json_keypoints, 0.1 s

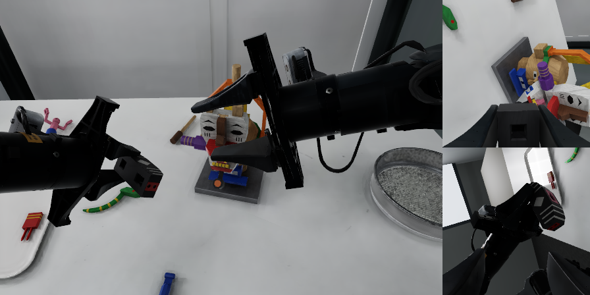R 268 -13 268, 16 92 -36, -30 -30 -91, 50. L 309 117 181, 65 -43 -63, 46 -44 77, 32. Camera -2 -21 470, 76 1 -65, 0 -100 -1
{"right": {"points": [248.6, -123.5, 310.6, 278.0, -2.5, 299.6, 257.1, -23.4, 236.2]}, "left": {"points": [230.8, 168.5, 256.9, 320.8, 106.1, 201.5, 297.1, 128.9, 161.5]}}

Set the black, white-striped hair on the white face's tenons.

{"right": {"points": [251.4, -115.1, 297.7, 280.5, 6.3, 291.2, 257.2, -11.6, 227.8]}, "left": {"points": [213.0, 157.3, 261.9, 303.3, 98.7, 208.1, 294.8, 104.7, 191.0]}}
